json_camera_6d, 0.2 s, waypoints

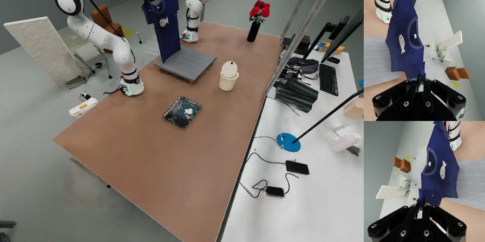R -250 -840 1007, -33 1 94, 79 54 28, 11. L -45 -1087 1199, -63 35 69, -55 -83 -9, 12. Camera 862, -2 -59 -81
{"right": {"position": [-0.250, -0.840, 1.007], "rotation": [0.512, -0.838, 0.185, 0.792, 0.545, 0.276], "gripper": 0.011}, "left": {"position": [-0.045, -1.087, 1.199], "rotation": [-0.541, 0.435, -0.720, -0.553, -0.829, -0.085], "gripper": 0.012}}

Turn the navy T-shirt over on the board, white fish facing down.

{"right": {"position": [-0.279, -0.860, 1.010], "rotation": [0.521, -0.836, 0.171, 0.781, 0.548, 0.298], "gripper": 0.000}, "left": {"position": [-0.061, -1.117, 1.194], "rotation": [-0.539, 0.419, -0.731, -0.533, -0.841, -0.090], "gripper": 0.000}}
